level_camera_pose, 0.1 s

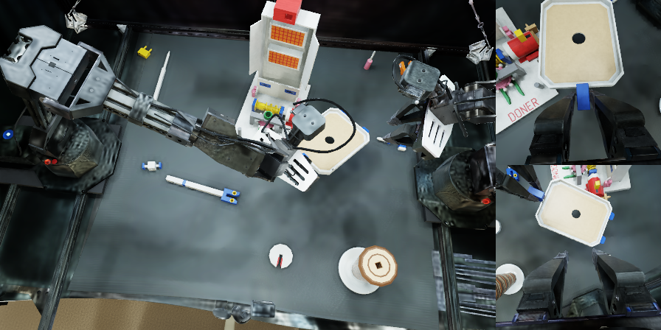R 285 591 314, -48 85 22, 42 0 91, 32. L 122 689 290, 52 78 35, 65 -10 -75, 16. Camera 802, 1 93 38, 100 -1 0
R571648329452585522542500591032 L530672322552578535565490425016

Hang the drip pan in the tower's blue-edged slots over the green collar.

L522669325542580542578491438000
